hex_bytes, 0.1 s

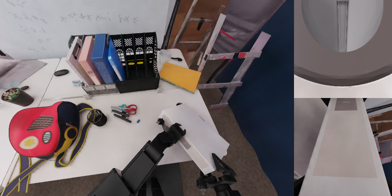R 284 531 -19, -3 41 91, 33 -86 40, 79. L 195 556 121, 78 47 42, 33 -87 36, 52. Base. Camera 673, 1 87 50, 100 -1 0

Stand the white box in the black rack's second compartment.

7FE8327E67CE8018483227EF81480D8128127E9E1C800800800
